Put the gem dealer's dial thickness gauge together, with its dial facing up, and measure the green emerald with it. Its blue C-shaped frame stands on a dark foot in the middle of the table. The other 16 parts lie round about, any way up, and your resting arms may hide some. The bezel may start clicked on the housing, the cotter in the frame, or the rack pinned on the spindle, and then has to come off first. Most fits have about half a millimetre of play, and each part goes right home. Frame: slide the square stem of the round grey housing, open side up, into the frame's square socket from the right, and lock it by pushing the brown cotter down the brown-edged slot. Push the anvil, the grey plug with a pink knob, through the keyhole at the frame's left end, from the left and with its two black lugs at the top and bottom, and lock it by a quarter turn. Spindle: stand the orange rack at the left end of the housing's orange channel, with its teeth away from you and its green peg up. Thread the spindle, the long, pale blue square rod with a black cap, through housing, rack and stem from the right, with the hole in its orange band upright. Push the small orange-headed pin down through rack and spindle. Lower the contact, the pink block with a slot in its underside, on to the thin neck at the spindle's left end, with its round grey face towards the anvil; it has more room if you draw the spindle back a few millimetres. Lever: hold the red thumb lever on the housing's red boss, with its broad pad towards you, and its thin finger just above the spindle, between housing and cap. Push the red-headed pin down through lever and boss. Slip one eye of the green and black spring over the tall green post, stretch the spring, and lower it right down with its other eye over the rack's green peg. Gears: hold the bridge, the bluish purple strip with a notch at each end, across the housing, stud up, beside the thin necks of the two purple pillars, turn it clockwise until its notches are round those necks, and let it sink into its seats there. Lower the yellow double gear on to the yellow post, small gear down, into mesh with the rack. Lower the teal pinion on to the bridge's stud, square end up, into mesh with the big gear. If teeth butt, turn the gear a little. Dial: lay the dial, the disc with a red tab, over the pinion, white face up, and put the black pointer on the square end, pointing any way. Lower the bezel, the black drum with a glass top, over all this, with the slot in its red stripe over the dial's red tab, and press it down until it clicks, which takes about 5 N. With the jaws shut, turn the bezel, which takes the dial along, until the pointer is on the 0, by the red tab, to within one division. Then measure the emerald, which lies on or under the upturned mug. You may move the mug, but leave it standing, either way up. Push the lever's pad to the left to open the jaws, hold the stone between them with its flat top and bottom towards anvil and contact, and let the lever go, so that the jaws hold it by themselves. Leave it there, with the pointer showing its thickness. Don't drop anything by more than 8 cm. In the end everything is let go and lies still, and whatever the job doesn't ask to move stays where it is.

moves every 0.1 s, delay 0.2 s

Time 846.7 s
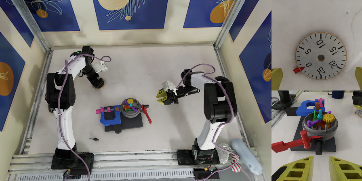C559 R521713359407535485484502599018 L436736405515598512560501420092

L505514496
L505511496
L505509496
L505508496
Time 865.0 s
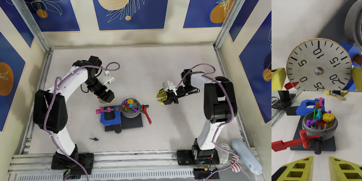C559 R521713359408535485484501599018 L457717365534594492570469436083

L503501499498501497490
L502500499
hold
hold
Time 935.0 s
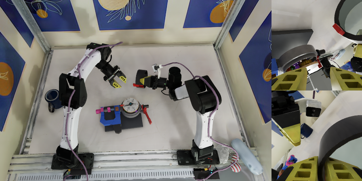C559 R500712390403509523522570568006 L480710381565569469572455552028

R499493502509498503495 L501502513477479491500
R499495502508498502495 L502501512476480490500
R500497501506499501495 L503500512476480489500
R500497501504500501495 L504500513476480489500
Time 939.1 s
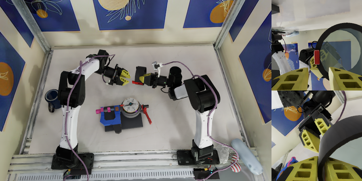C559 R499708390402503521518564575006 L488714391592534480523495597024

L507504501
L507504501
L506505500
L507503499
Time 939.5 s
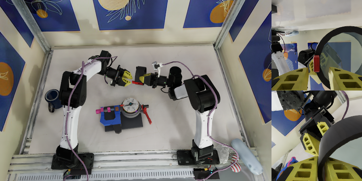C559 R499708390402503521518564575006 L491716391592533480523496597024

L507502498
L506501498
L504498500
L502496502
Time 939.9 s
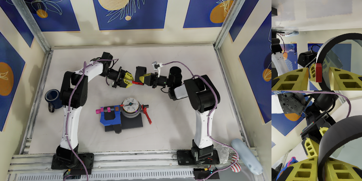C559 R499708390402503521518564575006 L493718390592533479523499597024

L501495503
L500496502
L500496501
L500496501
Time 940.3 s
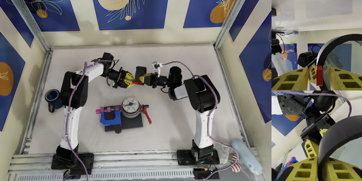C559 R499708390402503521518564575006 L494719390592533479523498597024

L500497501
hold
hold
hold
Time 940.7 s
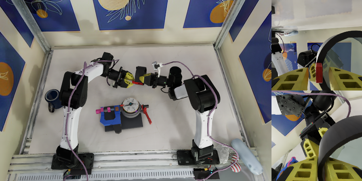C559 R499708390402503521518564575006 L494718390593532480522497597024

hold
hold
L499501500499501500475
L499501500499501500475
L500500501500501500492
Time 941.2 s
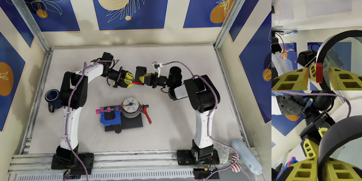C559 R499708390402503521518564575006 L494717390593532480522497597016

L500500501500500500493
L500500501500500500493
hold
hold
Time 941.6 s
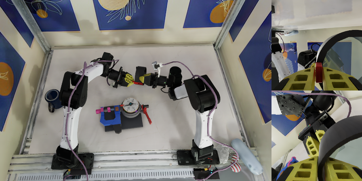C559 R499708390402503521517564575006 L494717389593532480522497597007

hold
hold
R500500499500499500517
R499500498500499500517
R504500497500499500513
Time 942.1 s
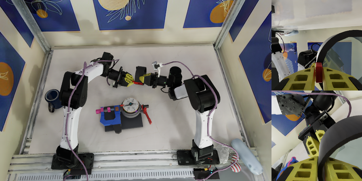C559 R499708390402503521517563575008 L494717389593532480522497597007

R509500496 L500502500
R516500493500498500500 L500503500
R520500491 L500503500
R519498490501497500500 L500503500
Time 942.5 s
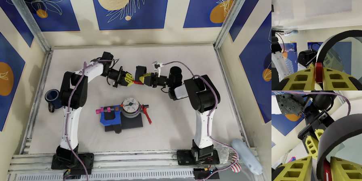C559 R500708391402503521518564575022 L494717390593532480522496597007

R515494490502497500500 L500503500
R514492492 L500502500
R514491493503500500500 L500502500
R512489493503500501500 L500503500
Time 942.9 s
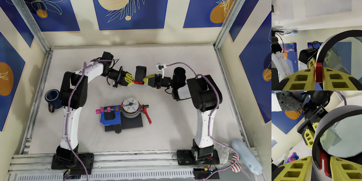C559 R504710390402503520517565574022 L494717390593532480522496597007

R510488492503499501500 L500503500
R510485493504499501500 L500503500
R509483493505499501500 L500503500
R506482493505498501500 L500503500
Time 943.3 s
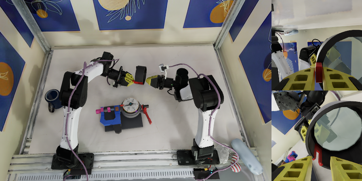C559 R508712390402505522519567572022 L494717390593531480523496597007

R503482493506498501500 L500503500
R501483493505498501500 L500503500
R501483493505498501500 L500502499
R501483493505498501500
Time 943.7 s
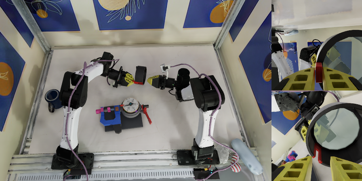C559 R510712390403504522520567572022 L494717390593531480523497597007

R501485494505498501500
R501491497503499500500
R501498498
hold
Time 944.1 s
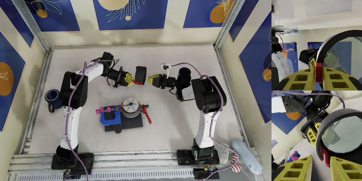C559 R510708388402503521518564574022 L494717390593531480523497597007

R501502500
hold
hold
hold
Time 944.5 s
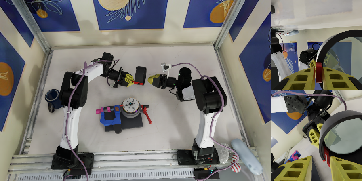C559 R510707388402503521518563575022 L494718389593531480523497597008

hold
R502501492504496497500 L497495502506503506493
R505501484510492495500 L495490504511505512493
R508501477514489493500 L493486506516508516493
R509503473516487491500 L491487504518509519493
R508507471516486491500 L489494497517510521493
